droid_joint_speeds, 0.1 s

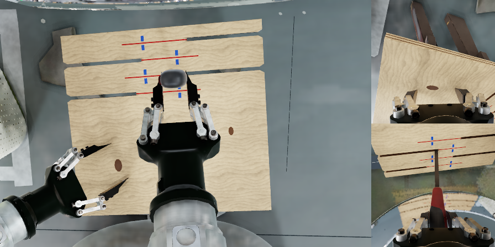R joints -142 -51 87 121 -55 -21 -59, 511 -75 395, 70 12 -70, -2 99 15, 29. L joints 24 -30 49 -108 139 -24 -9, 364 63 222, 26 -59 -76, 92 39 1, 66. Camera 529 -159 954, -13 13 -98, -4 -99 -12

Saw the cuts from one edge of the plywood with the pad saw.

[0.34, 0.19, 0.18, 0.20, 0.26, 0.26, -0.09, 1.00, 0.00, 0.00, 0.00, 0.00, -0.01, 0.00, 0.01, 0.33]
